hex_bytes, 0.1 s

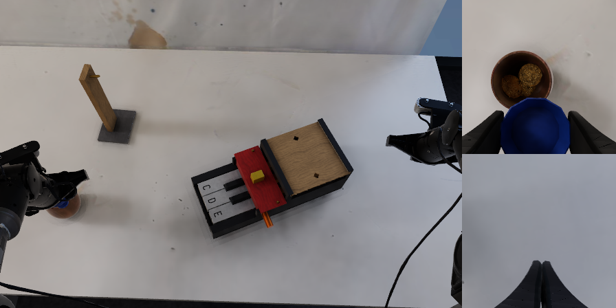R 406 743 382, 9 96 28, 97 -2 -26, 0. L -367 738 287, -15 95 28, 89 1 46, 50. Camera 875, 0 89 46, 100 0 0

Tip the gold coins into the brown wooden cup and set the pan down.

800800800800800800FFF8AC80C82182183C7B88D3
